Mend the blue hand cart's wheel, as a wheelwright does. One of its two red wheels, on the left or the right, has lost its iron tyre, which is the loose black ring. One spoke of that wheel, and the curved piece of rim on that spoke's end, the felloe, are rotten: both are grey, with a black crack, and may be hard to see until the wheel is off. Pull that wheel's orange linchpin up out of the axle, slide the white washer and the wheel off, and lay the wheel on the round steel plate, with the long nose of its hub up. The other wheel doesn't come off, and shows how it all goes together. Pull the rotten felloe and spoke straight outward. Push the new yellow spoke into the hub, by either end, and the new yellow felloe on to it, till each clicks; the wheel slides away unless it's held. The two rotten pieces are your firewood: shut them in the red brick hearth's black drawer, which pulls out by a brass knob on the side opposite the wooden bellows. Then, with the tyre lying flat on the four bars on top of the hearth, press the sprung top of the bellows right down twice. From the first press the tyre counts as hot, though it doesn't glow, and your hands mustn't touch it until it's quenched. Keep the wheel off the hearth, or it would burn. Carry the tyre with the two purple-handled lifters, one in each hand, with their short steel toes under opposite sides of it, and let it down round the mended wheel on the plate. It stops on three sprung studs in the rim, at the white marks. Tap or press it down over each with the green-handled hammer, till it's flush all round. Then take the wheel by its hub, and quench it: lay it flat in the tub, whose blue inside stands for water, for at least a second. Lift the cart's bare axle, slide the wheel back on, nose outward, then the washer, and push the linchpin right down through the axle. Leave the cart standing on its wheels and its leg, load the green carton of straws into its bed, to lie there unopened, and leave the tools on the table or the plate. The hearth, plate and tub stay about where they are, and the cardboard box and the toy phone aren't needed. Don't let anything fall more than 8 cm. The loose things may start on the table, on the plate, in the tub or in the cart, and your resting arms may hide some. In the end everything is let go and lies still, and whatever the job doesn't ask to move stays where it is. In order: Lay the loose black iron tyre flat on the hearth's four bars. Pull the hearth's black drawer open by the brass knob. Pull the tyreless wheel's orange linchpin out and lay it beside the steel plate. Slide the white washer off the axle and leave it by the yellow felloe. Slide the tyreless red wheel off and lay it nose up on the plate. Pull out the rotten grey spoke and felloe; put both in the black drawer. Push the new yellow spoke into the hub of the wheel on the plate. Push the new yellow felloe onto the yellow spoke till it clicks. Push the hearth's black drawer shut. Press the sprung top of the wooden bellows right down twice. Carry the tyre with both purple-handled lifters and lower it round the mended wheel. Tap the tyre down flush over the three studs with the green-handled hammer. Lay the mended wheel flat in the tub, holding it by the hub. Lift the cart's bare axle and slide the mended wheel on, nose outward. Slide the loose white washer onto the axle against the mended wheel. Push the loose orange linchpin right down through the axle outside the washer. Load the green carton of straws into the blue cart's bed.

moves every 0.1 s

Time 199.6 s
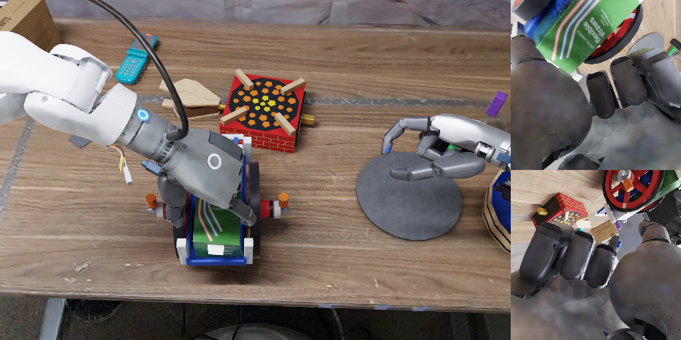C556 R552655360417553483517495401031e615634253 L483664344496598519600503506086e387609302

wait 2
L500487500
L500475500
L491468502
L481467501
